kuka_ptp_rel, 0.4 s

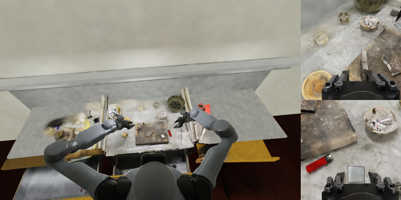R joints -146 -51 73 64 70 -5 -46, 590 -224 15, 16 47 -87, 95 -32 0, 57. L joints 139 29 -86 -103 -85 24 5, 553 162 128, 46 -48 -75, -72 -69 0, 34. Camera -89 4 1258, 63 0 -78, -3 -100 -2

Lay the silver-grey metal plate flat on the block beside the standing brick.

R: PTP_REL {A1 -0.44, A2 -0.15, A3 0.02, A4 -0.29, A5 0.02, A6 0.23, A7 0.16}
R: GRIP(56.5)
L: GRIP(34.4)
